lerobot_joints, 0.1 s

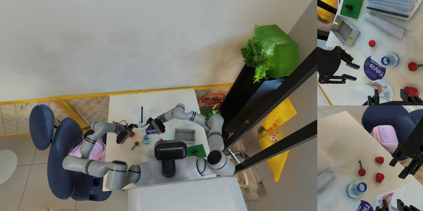R joints 64 98 -117 -84 -106 -66 110, 357 93 184, 13 61 -78, 71 50 50, 26. L joints -19 -67 97 104 91 73 -61, 340 200 177, 26 -48 -84, -43 72 -54, 51. Camera -148 41 1277, 52 -3 -85, -9 -100 -2
{"right_j1.pos": 64.2, "right_j2.pos": 97.7, "right_j3.pos": -117.3, "right_j4.pos": -84.0, "right_j5.pos": -106.0, "right_j6.pos": -65.7, "right_j7.pos": 110.0, "right_grip.pos": 41, "left_j1.pos": -19.3, "left_j2.pos": -67.3, "left_j3.pos": 97.3, "left_j4.pos": 104.0, "left_j5.pos": 90.7, "left_j6.pos": 73.0, "left_j7.pos": -60.8, "left_grip.pos": 80}

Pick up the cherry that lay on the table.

{"right_j1.pos": 65.9, "right_j2.pos": 100.0, "right_j3.pos": -112.7, "right_j4.pos": -78.8, "right_j5.pos": -104.7, "right_j6.pos": -64.2, "right_j7.pos": 119.1, "right_grip.pos": 40, "left_j1.pos": -23.6, "left_j2.pos": -66.8, "left_j3.pos": 102.6, "left_j4.pos": 106.3, "left_j5.pos": 95.2, "left_j6.pos": 75.8, "left_j7.pos": -49.5, "left_grip.pos": 80}
